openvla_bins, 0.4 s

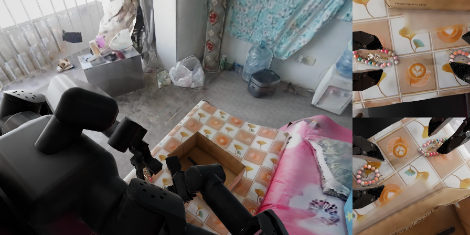R -17 353 910, -18 48 86, 94 -16 29, 21. L -144 289 997, 7 76 65, -69 51 -52, 7. Camera 963, 0 -71 -70

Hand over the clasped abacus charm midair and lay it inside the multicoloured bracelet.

129 147 147 74 167 124 64 125 140 141 136 122 134 0
